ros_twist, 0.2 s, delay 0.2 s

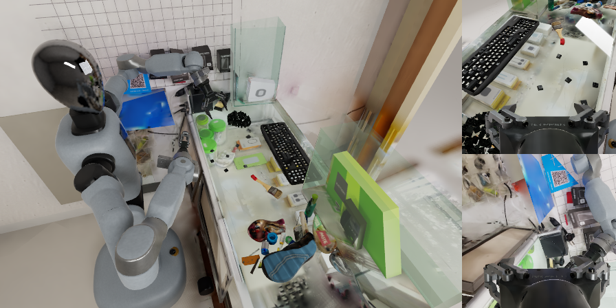R 305 47 184, 14 93 -34, 31 28 91, 102. L 525 245 148, 31 -59 -74, -91 -42 -5, 102. Camera 255 -861 983, 20 68 -70, 96 -28 0

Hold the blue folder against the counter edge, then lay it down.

right_twist: {linear: {x: -0.044, y: 0.240, z: 0.014}, angular: {x: -0.12, y: -0.43, z: 0.72}}
right_gripper: {position: 0.102}
left_twist: {linear: {x: 0.028, y: -0.024, z: -0.029}, angular: {x: 0.09, y: 0.11, z: -0.21}}
left_gripper: {position: 0.102}
